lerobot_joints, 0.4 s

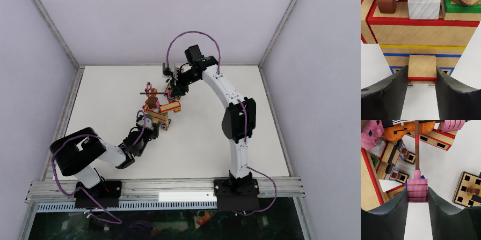R joints 23 121 116 -60 -49 -56, 394 -19 199, -3 80 -59, 100 3 -1, 24. L joints -53 96 18 72 -32 -3, 294 60 100, 93 -35 -9, -35 -94 0, 31. Camera -154 -36 928, 48 -3 -88, -2 -100 2
{"right_j1.pos": 22.9, "right_j2.pos": 120.7, "right_j3.pos": 116.4, "right_j4.pos": -60.0, "right_j5.pos": -49.0, "right_j6.pos": -55.9, "right_grip.pos": 27, "left_j1.pos": -52.8, "left_j2.pos": 96.0, "left_j3.pos": 17.9, "left_j4.pos": 71.8, "left_j5.pos": -31.6, "left_j6.pos": -3.0, "left_grip.pos": 36}

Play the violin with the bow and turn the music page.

{"right_j1.pos": 21.9, "right_j2.pos": 119.6, "right_j3.pos": 116.7, "right_j4.pos": -62.1, "right_j5.pos": -47.9, "right_j6.pos": -57.9, "right_grip.pos": 23, "left_j1.pos": -52.8, "left_j2.pos": 96.0, "left_j3.pos": 17.9, "left_j4.pos": 71.8, "left_j5.pos": -31.6, "left_j6.pos": -3.0, "left_grip.pos": 0}
